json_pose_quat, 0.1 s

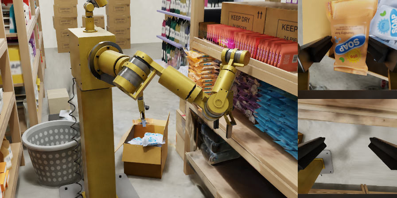R 437 -472 21, 3 0 -100, -3 -100 0, 91. L 392 420 -283, 20 19 -96, -32 -91 -25, 70. Camera -385 -1592 687, 35 87 -34, 93 -38 0
{"right": {"position": [0.437, -0.472, 0.021], "rotation": [0.002, 1.000, -0.014, 0.016], "gripper": 0.091}, "left": {"position": [0.392, 0.420, -0.283], "rotation": [0.114, -0.974, 0.176, -0.084], "gripper": 0.070}}

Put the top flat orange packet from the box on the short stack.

{"right": {"rotation": [0.001, 1.000, -0.014, 0.016]}, "left": {"position": [0.392, 0.388, -0.258], "rotation": [0.116, -0.985, 0.099, -0.079], "gripper": 0.030}}
